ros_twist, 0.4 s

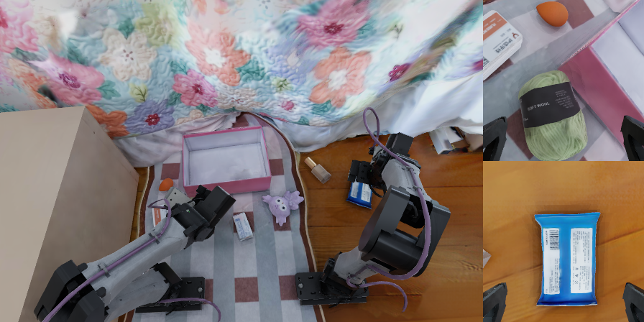R 302 -398 91, 33 -14 -93, -36 -93 2, 90. L 220 157 125, 59 26 -76, 73 -58 36, 90. Camera -80 8 890, 51 0 -86, -4 -100 -2

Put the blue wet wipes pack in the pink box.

right_twist: {linear: {x: 0.000, y: -0.001, z: -0.004}, angular: {x: 0.00, y: 0.00, z: 0.00}}
right_gripper: {position: 0.090}
left_twist: {linear: {x: -0.014, y: -0.005, z: -0.010}, angular: {x: 0.00, y: -0.01, z: 0.02}}
left_gripper: {position: 0.090}
